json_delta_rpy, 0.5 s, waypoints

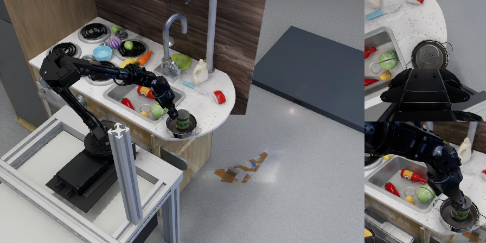R 215 -79 101, 31 -13 -94, -38 -93 0, 50. Camera -434 -600 963, 54 39 -74, 59 -81 0

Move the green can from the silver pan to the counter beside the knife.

{"arm": {"position": {"x": 33.9, "y": -22.7, "z": -49.7}, "rotation": {"roll": 0.4, "pitch": 0.1, "yaw": -0.5}}}
